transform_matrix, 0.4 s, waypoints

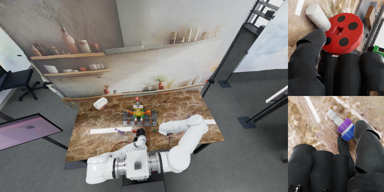R 330 -298 24, -47 -27 -84, -88 4 47, 23, tips 11 -124 206, 17 -159 189, -24 -127 100, -12 -128 91, 9 -120 81. L 365 6 11, 24 46 -85, 95 -29 11, 7, tips -12 136 198, -9 145 188, -28 125 101, -16 123 93, 2 118 87. Camera -116 -40 1262, 62 -4 -79, -9 -100 -2
right matrix: 0.096 -0.880 -0.466 0.330 -0.962 0.038 -0.272 -0.298 0.257 0.474 -0.842 0.024; gripper: 0.023; thumb: 0.011 -0.124 0.206; index: 0.017 -0.159 0.189; middle: -0.024 -0.127 0.100; ring: -0.012 -0.128 0.091; little: 0.009 -0.120 0.081
left matrix: 0.200 0.950 0.242 0.365 0.837 -0.294 0.462 0.006 0.509 0.110 -0.854 0.011; gripper: 0.007; thumb: -0.012 0.136 0.198; index: -0.009 0.145 0.188; middle: -0.028 0.125 0.101; ring: -0.016 0.123 0.093; little: 0.002 0.118 0.087

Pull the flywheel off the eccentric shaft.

right matrix: 0.097 -0.882 -0.461 0.329 -0.963 0.034 -0.266 -0.297 0.250 0.470 -0.846 0.025; gripper: 0.000; thumb: 0.010 -0.124 0.207; index: 0.016 -0.160 0.190
left matrix: 0.204 0.951 0.233 0.365 0.833 -0.293 0.469 0.006 0.514 0.098 -0.852 0.011; gripper: 0.000; thumb: -0.014 0.136 0.198
